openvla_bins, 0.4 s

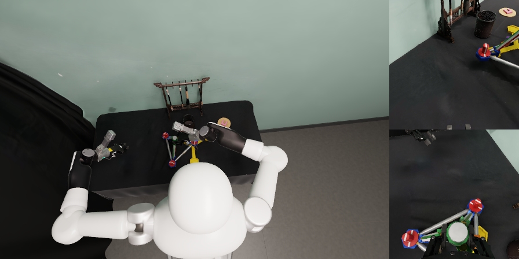R -119 58 1149, -76 13 64, 22 -88 43, 34. L -448 110 1198, 49 -17 86, 74 60 -30, 22. Camera 1267, -2 -44 -90

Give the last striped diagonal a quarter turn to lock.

94 136 126 128 139 151 0 128 127 128 128 128 128 80
